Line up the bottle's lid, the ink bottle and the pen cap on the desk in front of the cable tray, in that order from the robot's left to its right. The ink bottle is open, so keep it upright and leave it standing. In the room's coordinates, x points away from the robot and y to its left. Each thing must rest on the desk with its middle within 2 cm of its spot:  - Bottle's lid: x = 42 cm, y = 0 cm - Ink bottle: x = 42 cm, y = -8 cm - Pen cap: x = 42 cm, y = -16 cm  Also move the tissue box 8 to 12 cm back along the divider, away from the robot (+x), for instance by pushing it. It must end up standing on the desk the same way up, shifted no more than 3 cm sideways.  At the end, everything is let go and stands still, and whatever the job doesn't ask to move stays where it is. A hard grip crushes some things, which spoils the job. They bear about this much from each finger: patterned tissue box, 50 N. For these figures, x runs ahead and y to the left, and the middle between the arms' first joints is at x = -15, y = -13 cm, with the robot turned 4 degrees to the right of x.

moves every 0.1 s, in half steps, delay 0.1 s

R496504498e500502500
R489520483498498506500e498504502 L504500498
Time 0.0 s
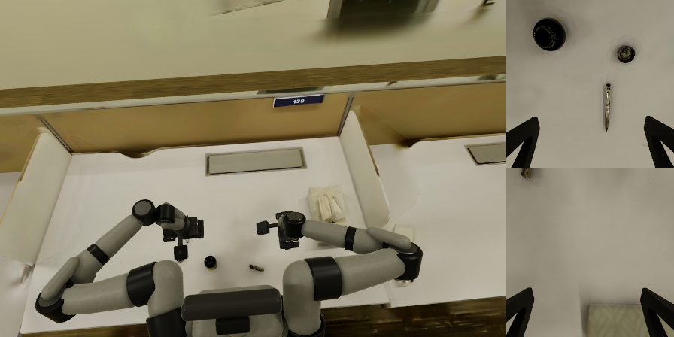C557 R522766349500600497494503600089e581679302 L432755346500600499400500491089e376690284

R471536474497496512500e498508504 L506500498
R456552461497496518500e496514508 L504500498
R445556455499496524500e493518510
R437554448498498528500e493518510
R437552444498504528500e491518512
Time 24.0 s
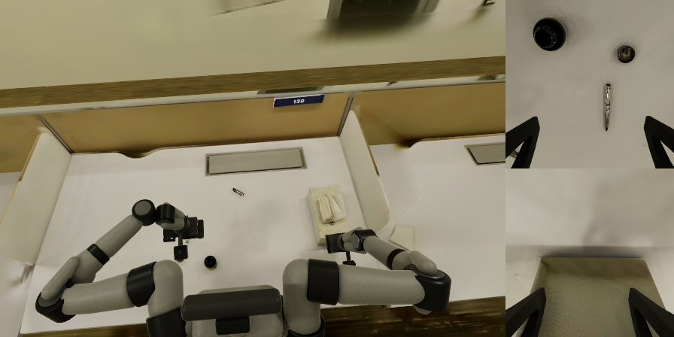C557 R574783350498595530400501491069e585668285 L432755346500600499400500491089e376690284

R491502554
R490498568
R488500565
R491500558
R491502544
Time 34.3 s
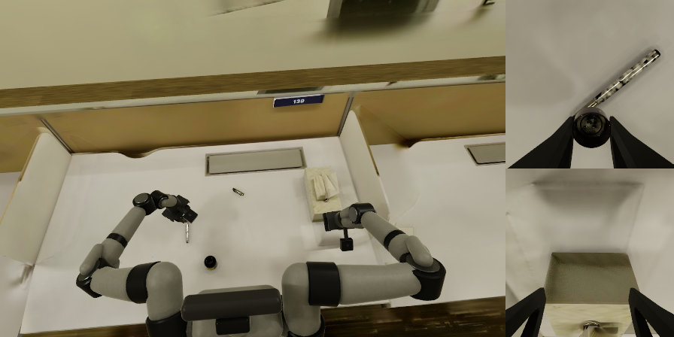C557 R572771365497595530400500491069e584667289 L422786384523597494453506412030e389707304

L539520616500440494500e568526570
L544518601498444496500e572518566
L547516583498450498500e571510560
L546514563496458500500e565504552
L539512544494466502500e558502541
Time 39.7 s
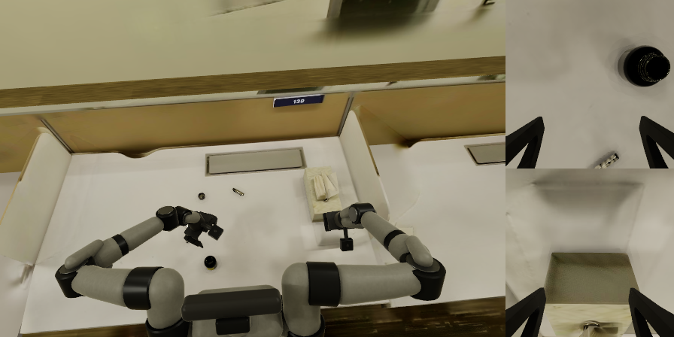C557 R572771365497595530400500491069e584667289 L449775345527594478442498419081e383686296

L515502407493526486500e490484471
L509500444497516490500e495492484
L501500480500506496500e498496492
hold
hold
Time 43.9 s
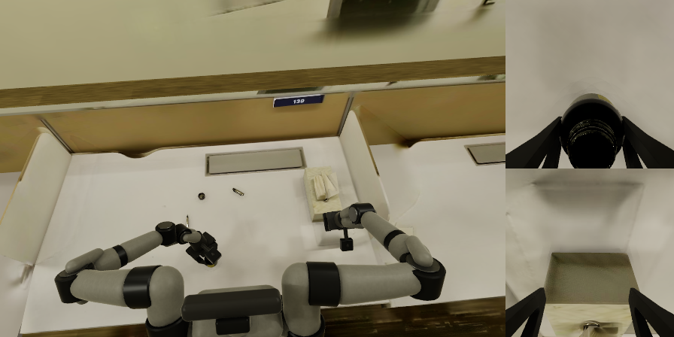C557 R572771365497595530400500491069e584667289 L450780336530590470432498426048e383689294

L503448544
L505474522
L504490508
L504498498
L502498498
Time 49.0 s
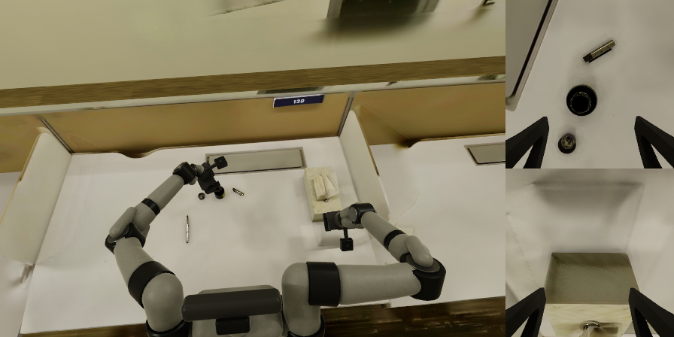C557 R572771365497595530400500491069e584667289 L453762407539590519544500410073e403694322

L485496489
L492502498
L496502498
L496502498
L496502498
hold
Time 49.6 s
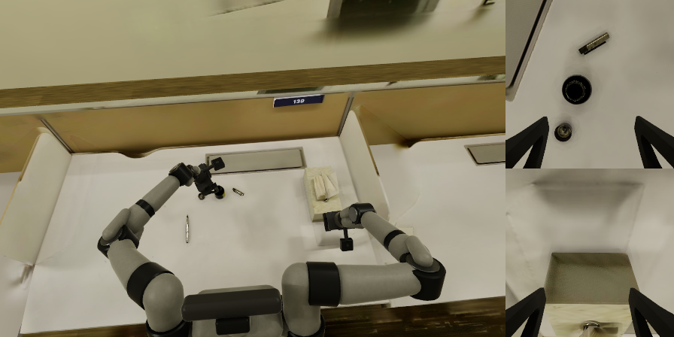C557 R572771365497595530400500491069e584667289 L452761406538590519545500410073e401693320

hold
hold
hold
hold
hold
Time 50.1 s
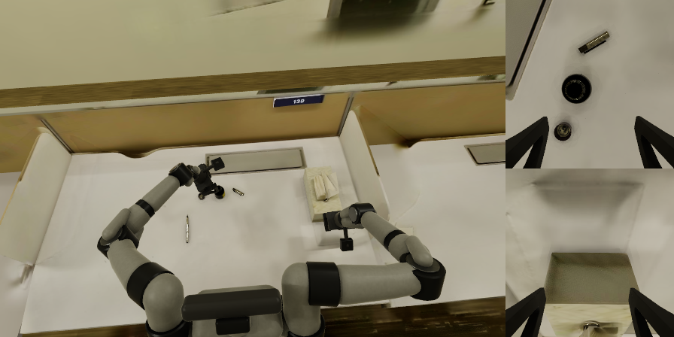C557 R572771365497595530400500491069e584667289 L452761405538590519545500411073e401692320

hold
hold
hold
hold
hold
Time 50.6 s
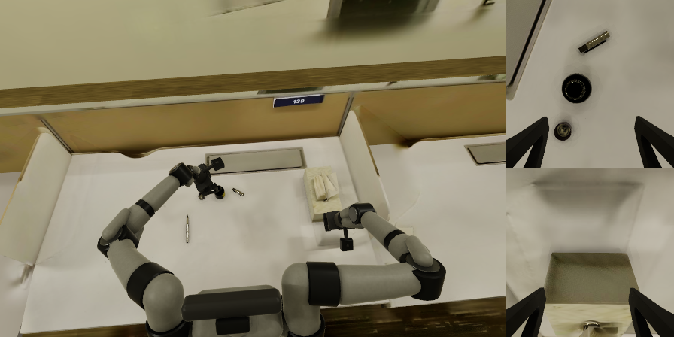C557 R572771365497595530400500491069e584667289 L451761405538590519545500411073e401692320

hold
hold
hold
hold
hold
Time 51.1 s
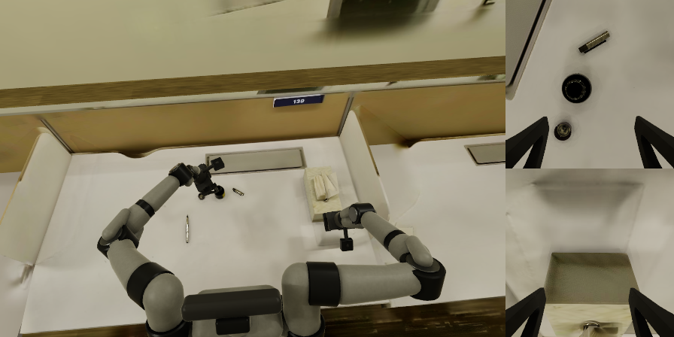C557 R572771365497595530400500491069e584667289 L451761405538590519545500411073e401692320

done
